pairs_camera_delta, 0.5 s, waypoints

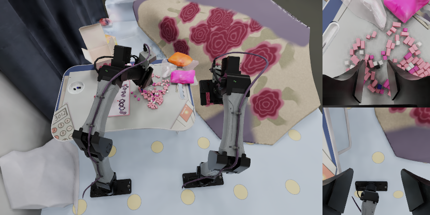R 226 -24 786, -3 5 100, 100 -5 4, 87. L -59 -133 842, 65 -13 74, 60 68 -41, 40. Camera 702, -2 -49 -87

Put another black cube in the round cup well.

R: position x=+0 y=+0 z=+0 rotation rx=+0.0 ry=+0.0 rz=-0.1 | L: position x=+6 y=+4 z=+2 rotation rx=-0.6 ry=+0.0 rz=+0.1 grip=-33
